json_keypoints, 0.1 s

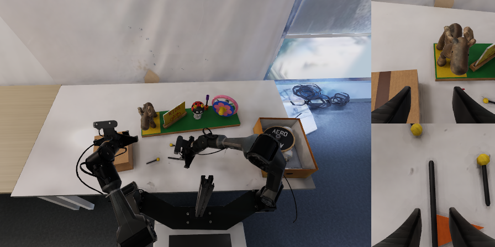R 207 72 55, 8 49 -87, 99 -17 0, 29. L 205 319 281, 77 3 -63, 7 -100 3, 44. Camera -196 46 966, 55 1 -84, 0 -100 -1
{"right": {"points": [197.0, 13.8, 159.2, 182.7, 76.2, 54.8, 230.6, 68.0, 54.7]}, "left": {"points": [112.4, 315.2, 356.8, 207.3, 287.0, 281.9, 203.1, 350.5, 279.8]}}

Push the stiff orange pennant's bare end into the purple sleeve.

{"right": {"points": [198.5, 17.1, 159.8, 183.3, 79.9, 55.7, 232.0, 72.0, 55.5]}, "left": {"points": [104.5, 320.6, 360.4, 200.4, 299.9, 284.0, 191.9, 364.6, 283.6]}}
